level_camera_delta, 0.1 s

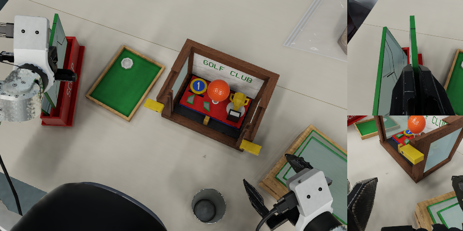R 161 569 119, -45 42 79, 87 0 50, 83. L -226 539 339, -3 55 83, 99 11 -4, 6. Camera 681, 0 93 36, 100 0 0

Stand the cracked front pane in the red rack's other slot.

R500500500500500500500 L500515500500501499494
